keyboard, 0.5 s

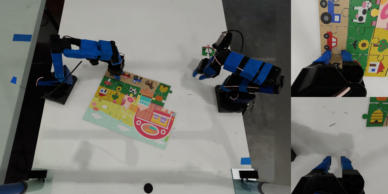R 197 578 317, -17 98 12, -92 -20 35, 17. L -99 620 333, 1 100 0, -30 1 -95, 18. Camera 636, 1 93 37, 100 -1 0

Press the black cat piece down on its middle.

R> x1 L> r10 w3 q4 x1
